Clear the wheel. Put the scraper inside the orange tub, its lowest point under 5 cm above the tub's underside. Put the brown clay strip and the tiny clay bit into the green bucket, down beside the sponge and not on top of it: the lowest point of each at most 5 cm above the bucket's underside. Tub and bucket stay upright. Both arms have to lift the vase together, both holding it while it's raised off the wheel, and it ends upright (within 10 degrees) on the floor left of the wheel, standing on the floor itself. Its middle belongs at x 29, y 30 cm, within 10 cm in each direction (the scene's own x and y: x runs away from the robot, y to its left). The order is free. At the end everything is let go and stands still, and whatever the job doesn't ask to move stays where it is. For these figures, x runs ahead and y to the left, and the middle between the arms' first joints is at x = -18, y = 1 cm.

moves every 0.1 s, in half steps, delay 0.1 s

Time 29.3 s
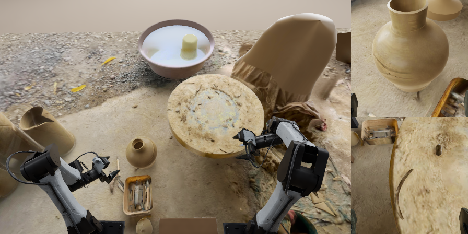C560 R571717332424565501502501600081 L416761324563548561570499429098

R491512495498500500460
R487516496498500500480
R485522495498500500489
R483524493
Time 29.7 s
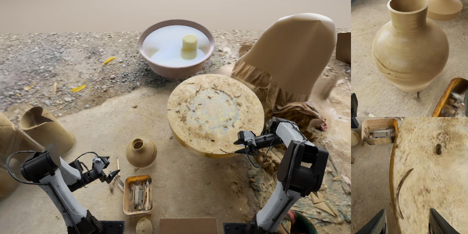C560 R571719331424565501502502600040 L416761324563548561570499429098

R483524493
R483518497
R484518499
R486520500
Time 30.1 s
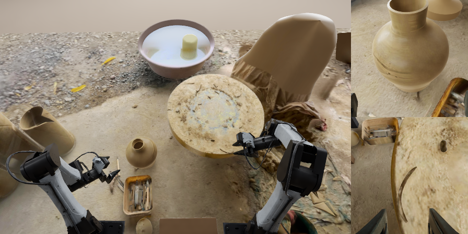C560 R570721331425566501503502600040 L416761324563548561570499429098

R486526498
R486528498
R486522498
R489520498
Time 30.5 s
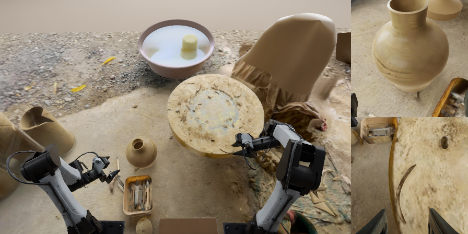C560 R569723331425566501503502600040 L416761324563548561570499429098

R491520497500498498500
R493524495
R493524493499498496500
R495526493499498494500
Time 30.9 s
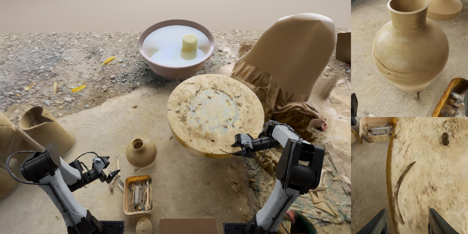C560 R569725331425566501503502600040 L416761324563548561570499429098

R499526492499496492500
R501528492498496490500
R501532492498496488500
R500500500500500500500
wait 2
R496502499
R496502499500498500460
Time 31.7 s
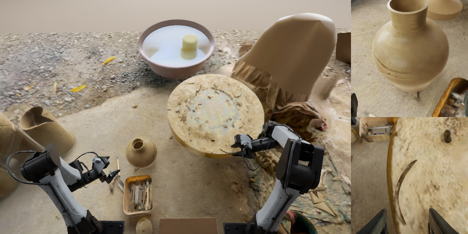C560 R569725331425566501503502600040 L416761324563548561570499429098

R498502498500498500460
R498502500500498500482
R498502500500498500493
R496502501502498500493
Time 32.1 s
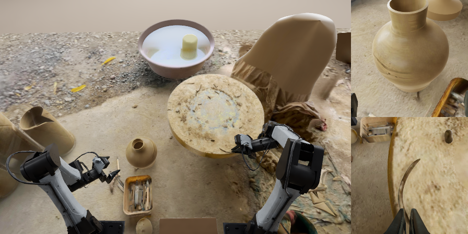C560 R569725330425566500503503600008 L416761324563548561570499429098

R498502500502498500493
hold
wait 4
R498486502
R498470502
